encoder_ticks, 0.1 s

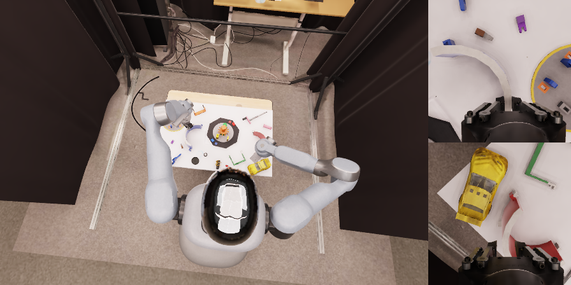R joints 6 38 -73 110 -40 -20 -69, 408 -250 111, 27 -21 -94, 63 78 0, 30. L joints -34 -75 135 -63 57 -30 -14, 527 258 39, 0 0 -100, 58 81 0, 13. Camera -1 42 1400, 31 2 -95, 10 -99 1
2121,2478,1215,3296,1591,1824,1259,30,1661,1195,3583,1326,2699,1704,1889,13

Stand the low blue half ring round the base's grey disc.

2121,2478,1215,3296,1591,1824,1259,30,1662,1196,3583,1323,2698,1707,1893,0
